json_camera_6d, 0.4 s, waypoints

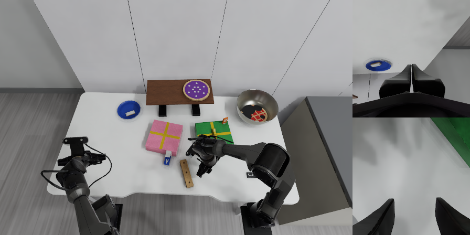R 161 215 939, 28 47 84, 62 -76 22, 43. L -362 149 836, -22 -7 97, -97 8 -22, 0. Camera 982, 0 -55 -84
{"right": {"position": [0.161, 0.215, 0.939], "rotation": [-0.736, -0.453, 0.504, 0.616, -0.757, 0.219], "gripper": 0.043}, "left": {"position": [-0.362, 0.149, 0.836], "rotation": [0.064, 0.994, 0.088, -0.973, 0.082, -0.218], "gripper": 0.000}}

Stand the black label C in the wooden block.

{"right": {"position": [0.281, 0.237, 0.945], "rotation": [-0.886, 0.026, 0.463, 0.198, -0.881, 0.429], "gripper": 0.044}, "left": {"position": [-0.362, 0.149, 0.836], "rotation": [0.063, 0.994, 0.088, -0.973, 0.081, -0.218], "gripper": 0.000}}
